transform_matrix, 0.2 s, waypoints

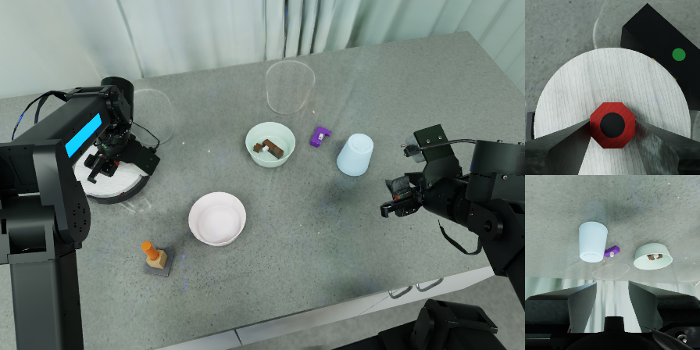R 247 -297 213, 71 6 -70, -9 100 -1, 36. L 533 237 66, 22 37 -90, 85 -52 -1, 40. Camera 28 15 713, 50 -15 -85, -26 -96 1
right matrix: -0.699 -0.086 0.710 0.247 -0.065 0.996 0.058 -0.297 -0.713 -0.006 -0.702 0.213; gripper: 0.036
left matrix: 0.472 0.853 0.221 0.533 0.767 -0.521 0.375 0.237 0.435 -0.008 -0.900 0.066; gripper: 0.040

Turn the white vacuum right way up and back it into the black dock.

right matrix: -0.699 -0.086 0.710 0.247 -0.064 0.996 0.057 -0.296 -0.713 -0.006 -0.701 0.213
left matrix: 0.475 0.854 0.213 0.532 0.770 -0.520 0.370 0.238 0.426 -0.012 -0.905 0.062; gripper: 0.000
